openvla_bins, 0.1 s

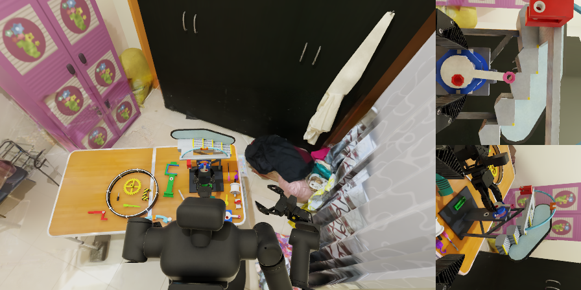R 219 251 1251, -74 -40 54, 65 -65 40, 105. L -81 151 1438, -4 -91 41, 100 -3 4, 66. Camera 1521, 2 -52 -85

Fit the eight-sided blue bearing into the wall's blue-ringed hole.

128 128 128 128 128 128 255 128 126 128 129 128 129 60
